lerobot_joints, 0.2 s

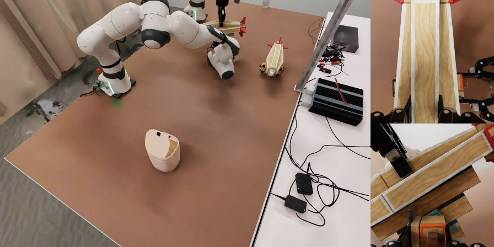R joints 3 60 34 -92 64 109 -111, 414 32 131, -51 86 0, 75 44 -49, 47. L joints -59 10 9 -115 0 125 -80, 390 89 224, 2 1 -100, 53 -85 0, 32. Camera 861 -1146 848, -33 52 -78, 87 50 -3
{"right_j1.pos": 3.2, "right_j2.pos": 60.4, "right_j3.pos": 34.4, "right_j4.pos": -91.8, "right_j5.pos": 64.5, "right_j6.pos": 109.2, "right_j7.pos": -111.4, "right_grip.pos": 53, "left_j1.pos": -58.8, "left_j2.pos": 10.0, "left_j3.pos": 9.1, "left_j4.pos": -115.0, "left_j5.pos": -0.1, "left_j6.pos": 124.6, "left_j7.pos": -80.3, "left_grip.pos": 36}

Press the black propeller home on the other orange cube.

{"right_j1.pos": 1.5, "right_j2.pos": 61.2, "right_j3.pos": 36.2, "right_j4.pos": -92.5, "right_j5.pos": 63.2, "right_j6.pos": 110.5, "right_j7.pos": -131.0, "right_grip.pos": 9, "left_j1.pos": -58.8, "left_j2.pos": 10.0, "left_j3.pos": 9.1, "left_j4.pos": -114.9, "left_j5.pos": -0.1, "left_j6.pos": 124.6, "left_j7.pos": -80.3, "left_grip.pos": 0}
